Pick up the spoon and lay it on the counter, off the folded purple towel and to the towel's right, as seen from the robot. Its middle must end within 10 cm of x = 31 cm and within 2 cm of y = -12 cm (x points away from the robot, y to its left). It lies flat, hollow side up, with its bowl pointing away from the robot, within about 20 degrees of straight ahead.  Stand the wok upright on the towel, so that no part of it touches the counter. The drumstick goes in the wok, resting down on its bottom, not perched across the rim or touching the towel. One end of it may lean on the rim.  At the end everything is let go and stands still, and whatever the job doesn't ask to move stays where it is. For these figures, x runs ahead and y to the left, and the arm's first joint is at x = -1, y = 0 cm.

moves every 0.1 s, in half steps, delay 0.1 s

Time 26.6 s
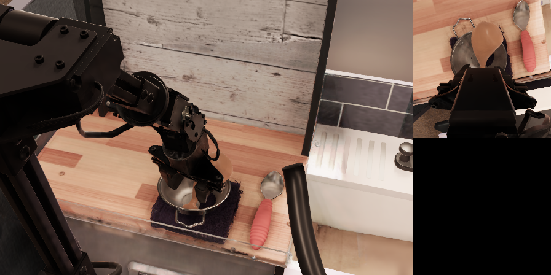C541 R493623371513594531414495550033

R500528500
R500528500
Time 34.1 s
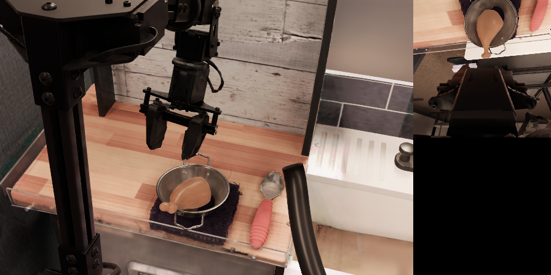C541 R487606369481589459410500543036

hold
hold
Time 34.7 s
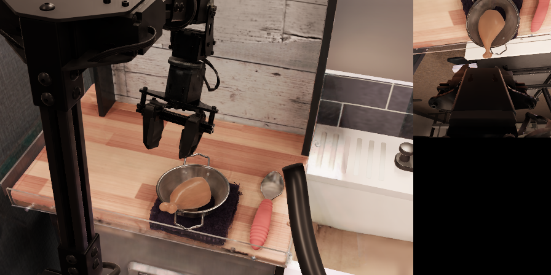C541 R486606369481589459409501542036

hold
hold
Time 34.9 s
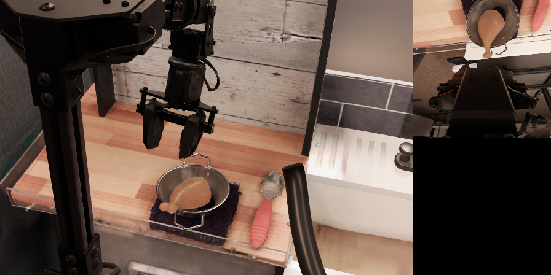C541 R486606369482589459409501542036

hold
hold
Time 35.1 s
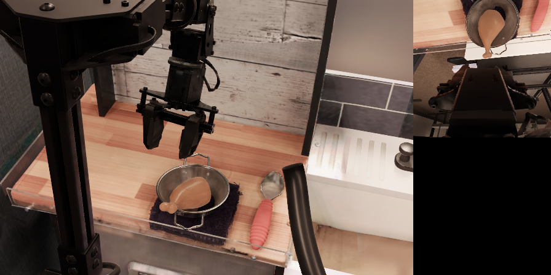C541 R486606369482589459409501542036

hold
hold
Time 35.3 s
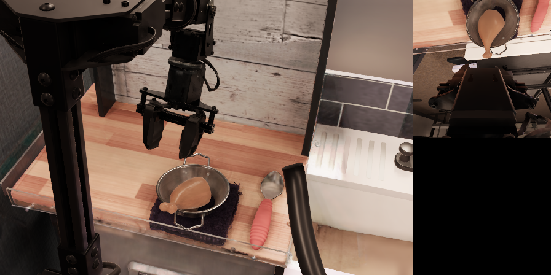C541 R487606369482589459409501542036

hold
hold
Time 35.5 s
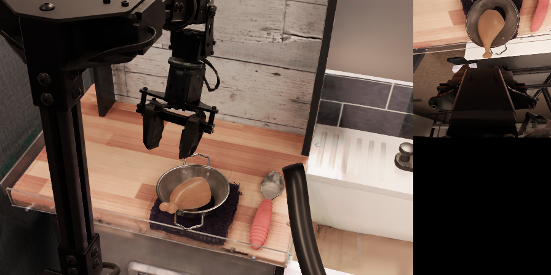C541 R487606369482589459409501542036

hold
hold
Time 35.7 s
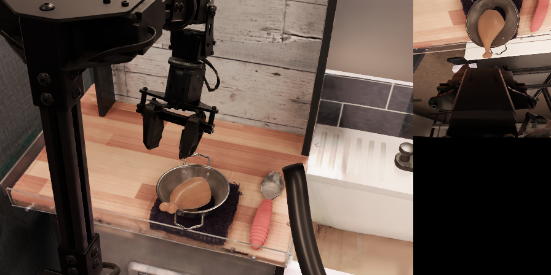C541 R487606369482589459409501542036

done
